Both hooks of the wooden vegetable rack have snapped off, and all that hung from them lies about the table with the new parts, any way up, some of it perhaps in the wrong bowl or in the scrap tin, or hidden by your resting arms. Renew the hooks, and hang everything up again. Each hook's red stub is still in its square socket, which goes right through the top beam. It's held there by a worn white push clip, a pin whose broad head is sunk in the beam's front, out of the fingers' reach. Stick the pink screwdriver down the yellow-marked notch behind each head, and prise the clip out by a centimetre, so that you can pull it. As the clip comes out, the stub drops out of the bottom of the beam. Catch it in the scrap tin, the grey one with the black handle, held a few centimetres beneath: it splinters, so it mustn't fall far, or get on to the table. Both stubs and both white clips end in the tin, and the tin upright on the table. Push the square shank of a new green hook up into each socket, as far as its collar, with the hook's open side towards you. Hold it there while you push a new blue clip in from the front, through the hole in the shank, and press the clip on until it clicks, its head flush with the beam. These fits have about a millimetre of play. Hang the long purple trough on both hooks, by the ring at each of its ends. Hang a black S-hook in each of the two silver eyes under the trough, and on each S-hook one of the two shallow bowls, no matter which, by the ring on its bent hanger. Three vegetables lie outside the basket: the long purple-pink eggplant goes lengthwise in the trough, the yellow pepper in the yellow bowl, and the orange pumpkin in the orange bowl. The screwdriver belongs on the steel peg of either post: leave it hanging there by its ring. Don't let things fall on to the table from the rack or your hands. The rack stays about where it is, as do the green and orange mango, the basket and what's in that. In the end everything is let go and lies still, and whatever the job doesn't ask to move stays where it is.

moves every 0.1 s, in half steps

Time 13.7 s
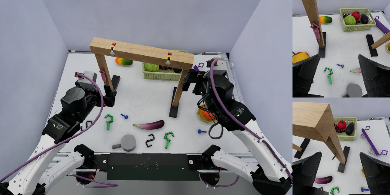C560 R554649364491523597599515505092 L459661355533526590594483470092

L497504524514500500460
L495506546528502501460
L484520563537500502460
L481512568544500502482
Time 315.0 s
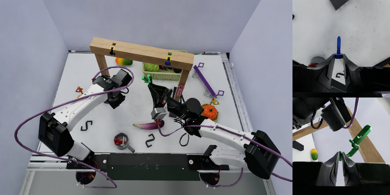C560 R502658358413475542535408520009 L464699360484591538573485566021

R456468532494494529493 L503438518504530474490
R455464531494494532493 L504442517504532474490
R444472540493492533493 L501434522505532473490
R452478531492494528493 L504442519508528476490
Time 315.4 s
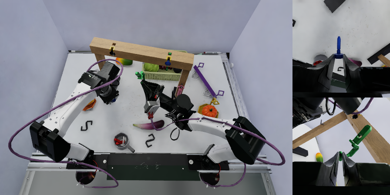C560 R495662365413473542541413528009 L460690361496591541577476559021

R452480531492494528493 L509438520510532473490
R452472531494494532493 L509440520510534473490
R441476541493494533493 L503430525512534470490
R450484530494494529493 L507438523513530475490
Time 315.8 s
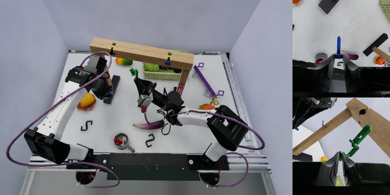C560 R487666372415470543546419535009 L457682363509590543579467552021

R451484533492496528493 L513438520516532475490
R450476535491496532493 L514440518518534476490
R439474544490496534493 L511432524520534472490
R450482535491496530493 L510440525519528477490
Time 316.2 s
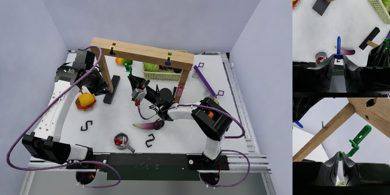C560 R479670380417465544553426542009 L455675364521586546580457543021

R452488539487498525493 L515438521522530476490
R452484543482500524493 L522440518524534477490
R443482557480500525493 L519432519526534474490
R455488545481500519493 L518440521525530478490
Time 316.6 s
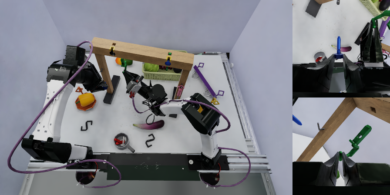C560 R473670388421461547559435547009 L454668365532581549579449533021

R460476522487500513493 L523426519529536476490
R466452502492500509493 L527416517533540474490
R470444495499500509493 L531396519540546471490
R476452490500500507493 L535392524542548470490
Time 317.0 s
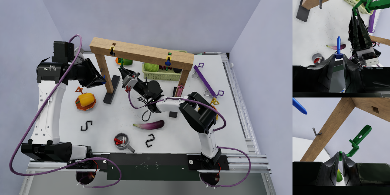C560 R469668391422461549561439550009 L455657365545571554577438517021

R486470489 L536422522532540475490
R489476491 L537434523527536479490
R491470492501500506493 L533442523523532482490
R492468490503500507493 L531436526525530483490
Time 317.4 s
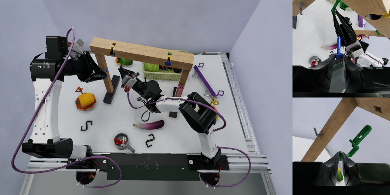C560 R468668391422463550561439551009 L458648366557562554573432501021

R490468489503500507493 L526442526524526484490
R491466487505500508493 L526456530520522487490
R491466487505500508493 L524466534516518489490
R491466487505498508493 L523472538513514491490
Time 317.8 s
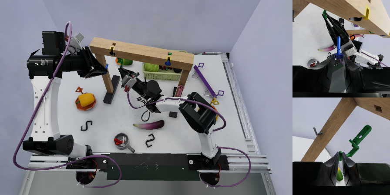C560 R468668391422463550561439550009 L459642367561557555571429494021

R491466487505498508493 L522474540513514491490
R491466487505498508493 L523476538513512491490
R491466487505498508493 L523476535511512493490
R491466487505498508493 L525474535511512493490
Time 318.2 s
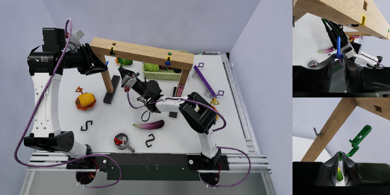C560 R468668391422463550561439551009 L459641370562556555570429493021

R491468487505498508493 L525476532511512493490
R494470491503500507493 L522484528510510492490
R499480494 L518488523507510493490
R503484499 L518488523509510494490
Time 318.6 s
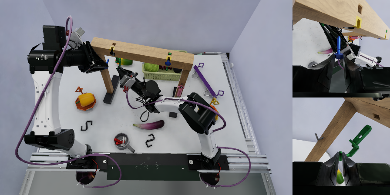C560 R467666390422461549562440551009 L460640371562555555570429492021

R504486500 L518488523509510494490
R504486500 L518488523509510494490
R503486499 L518488523509510494490
R503486499 L518488523509510494490
R503486499 L518488523509510494490
R503486499 L518488523509510494490
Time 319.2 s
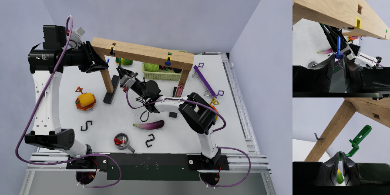C560 R467666390422461549562440551009 L461640372563555555570429491021

R503486499 L517488522509508494490
R503486499 L513488517509506494490
R503488499 L508486510509504494490
R502490497 L507486504508504495490
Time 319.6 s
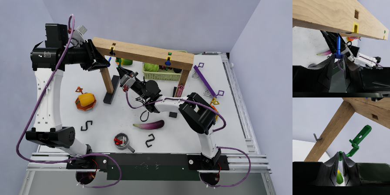C560 R467666390423460549563440550009 L462640374565553554569428489021

R502490497 L505490503505504496490
R502490497 L503492502
R502490497 L503492502
R502492497 L502492501
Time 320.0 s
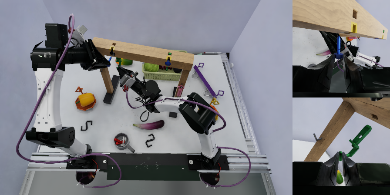C560 R467666390423460550563440550009 L462639374566553554568428488021

R502490497 L501494503
R502490497 L501494503
R502490497 L501494503
R502490497 L501494503
R502492497 L501494503
R502492497 L501494503
R502492497 L500494504
R502492497 L498496503
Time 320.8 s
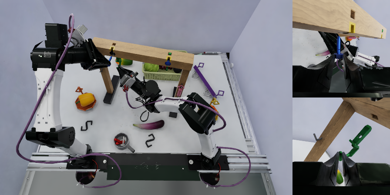C560 R467666390423460550563440550009 L463639374567552554567427486021

R502492497
R502492497
R501492498
R501496498
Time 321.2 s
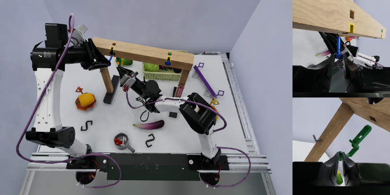C560 R467664390423460549563440550009 L463638374567551554567427486021

hold
hold
hold
R497500498 L504498505
R495500497499500497493 L508496510
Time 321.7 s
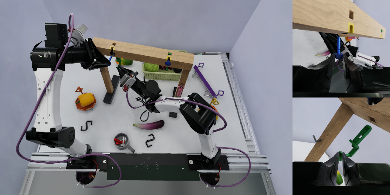C560 R467664389423460549563440550009 L463638374567551554567427486021

R493494496 L509496513
R494488494501498498493 L508496514500498500490
R495486497 L508498510
R496492500 L508496510500498500490
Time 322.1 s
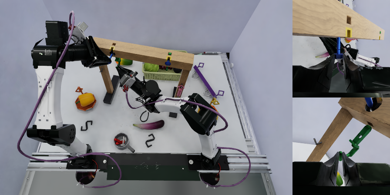C560 R467662388423458548563441550009 L464637376567550554567427485021

R494500501 L509494513
R494506501 L507498511
R494506501 L505502508
R494506501 L502506504
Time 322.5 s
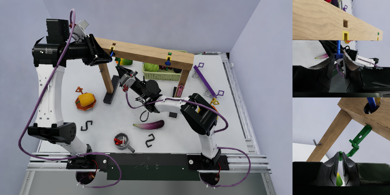C560 R466662388423458548563441550009 L464636377568549555566427484021

R496506502 L502504501
R496506502 L502504501
R496506502 L502504501
R496506502 L501506503
R496506502 L501506503
R496504502 L499506502
R496502502 L499506502
L499506502
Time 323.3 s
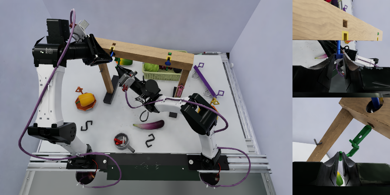C560 R466662388422460549562440551009 L465636377568549555566427484021

L499506502
L499506502
L499506502
L499504502
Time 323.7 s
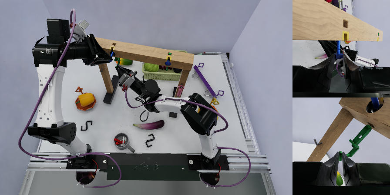C560 R466662388422460549562440551009 L465636377567550555567427485021

L500504500
hold
hold
hold
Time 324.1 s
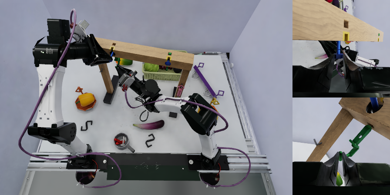C560 R466662388422460549562440550009 L465636377566550555567427485021

hold
R500496500
R500490500502500501493
R500484500502500504493
R500480500
R500480500
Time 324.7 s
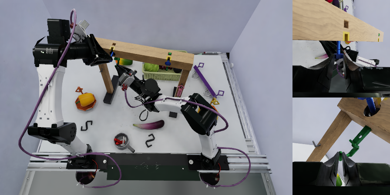C560 R466660389423459548563440550009 L465636377566550555567428485021

R500482500502500504493
R500484500
R500484500
R500484500
R500484500
R502484501
R503484499
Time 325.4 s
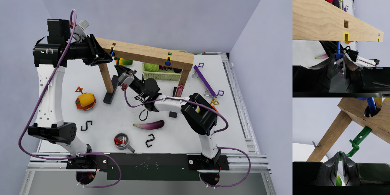C560 R465660389422459548562440550009 L465636377566550555567428485021

R503484499
R503484499
R503484499
R503484499504500505493
R503484499504500505493
R504484498504500505493
R504484498504500505493
R504484498504500500493
R505484496503498495493
R505484496
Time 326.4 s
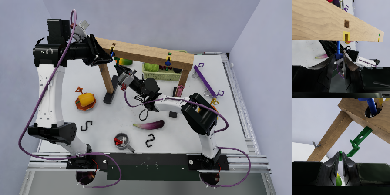C560 R465660389422460549562439550009 L465636377566551555567427485021

R505484496
R505484496
R505484496
R505484496
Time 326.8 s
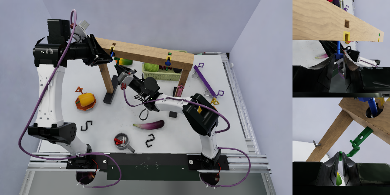C560 R465660389421463549561439551009 L465636377566551555567427486021

R505484496505498503493
R505484496505498503493
R505486496505498503493
R504498498
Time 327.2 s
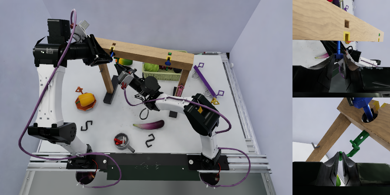C560 R465658389421462548560438550009 L465636377566551555567427486021

hold
hold
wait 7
R502490497
R503480499
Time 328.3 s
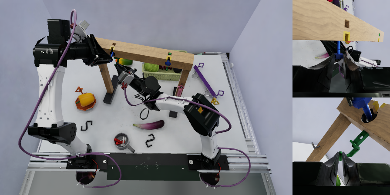C560 R466658388421461547560438550009 L465636377566551555567427486021

R503480499
R503480499
R501480498
R501480498
R501480498
R503482499
R503480499
R503480499
R501482498
R501480498
R503482499
R503482499
R503480499
R498490499500500500493
R497498501499500497493
R497500501
R497498501
R496496500
R498494499
R501492498
R504492498
R509492496498500496493
R507486497
R502480497
R499480497
R501482498
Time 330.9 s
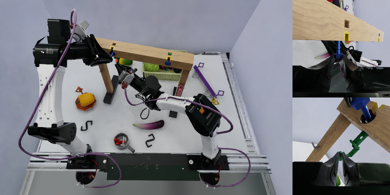C560 R466658388420463548559438551009 L465636377566551555567427486021

R500482500
R500482500
R500482500
R500482500
R500482500
R500484500
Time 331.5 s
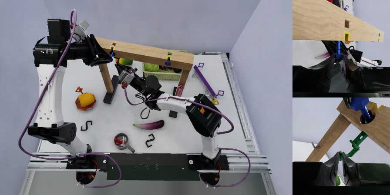C560 R466657388420463548559438551009 L465636377566551555567427486021

R500484500
R500490500
R500494500
R499494502
R499494502
R500494500
R499494502
R499494502
R499494502
R500494500
R499494502
R500496500
R500496500
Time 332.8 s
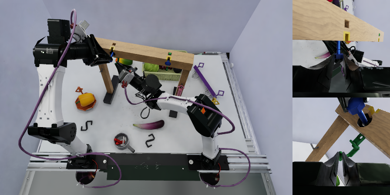C560 R466656388420463548559437551009 L465636377566551555567427486021

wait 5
R497496501
R494496501
R494496501
R493502500
R496508500
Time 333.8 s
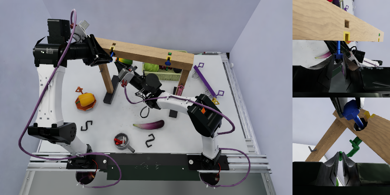C560 R466654388421462547560438550009 L465636377566551555567427486021

R500508500
R503510499
R506512499
R503506499
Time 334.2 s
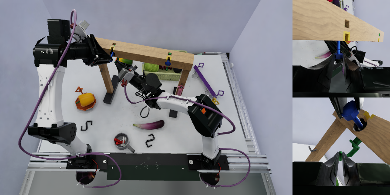C560 R466653388421462547560437550009 L465636377566551555567427486021

R498500499
hold
hold
hold
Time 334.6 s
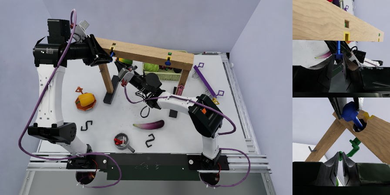C560 R466653388420463548559437550009 L465636377566551555567427486021

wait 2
R497500501
R494498501
R494498501
R494502501
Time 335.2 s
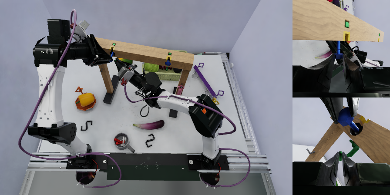C560 R466651388421461547560438550009 L465636377566551555567427486021

R497508501
R501510498
R504512498
R506512499
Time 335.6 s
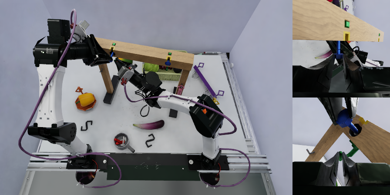C560 R466651388421462547560438550009 L465636377566551555567427486021

R503506499
R498500499
hold
hold
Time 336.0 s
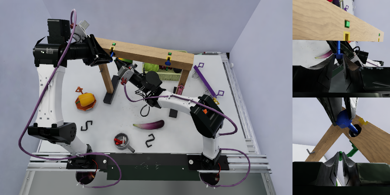C560 R466650388420463548560437550009 L465636377566551555567427486021

hold
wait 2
R497500501
R494496501
R494496501
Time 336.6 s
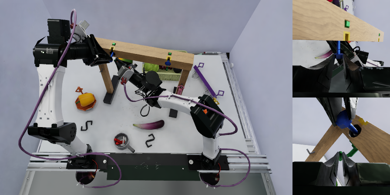C560 R466650388420463548559437550009 L465636377566551555567427486021

R497494501
R500494500
R506496499
R503496499
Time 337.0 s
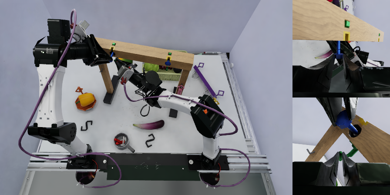C560 R466650388420463548559437551009 L465636377566551555567427486021

R500496500
R500496500
R500496500
R500496500
R500496500
R500494500
R500496500
R500494500
R500494500
R500496500
R500496500
R500494500
R500496500
R500494500
R500498500 L500500507503500499490
R500500500 L501500513
L501500513
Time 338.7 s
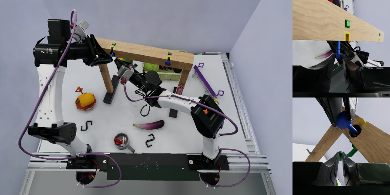C560 R466650388420464548559437551009 L465637377566551555567427486021

L504498517
L504500519506500499490
L503500521
L502502520
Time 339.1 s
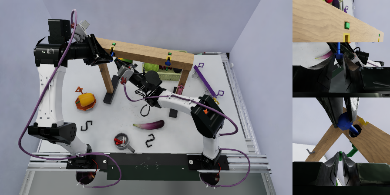C560 R466650388420464548559437551009 L465637378567550555567427485021

L502500515
L501502513
L501502513
L501502513
L503502511
L501502513
L501502513
L501502510
L501502510
L501502510
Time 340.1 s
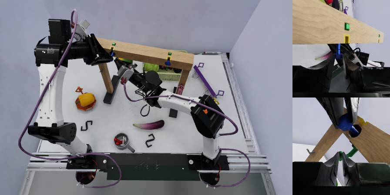C560 R466650388420464548559437551009 L465637379567550556567427485021

L501500510
L501500510
L501500510
L502500508
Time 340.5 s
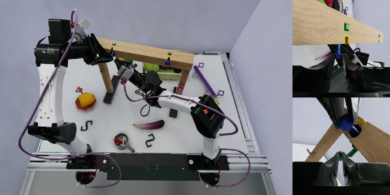C560 R466650388420464548559437551009 L465637379567549556567427484021

L502502508
L502502508
L500502507
L500502507
L500502507
L500500507
L500500507
L500502507
L500500507
L501500510
L501500513
L503500518
L504500524
L506500525
L505500529
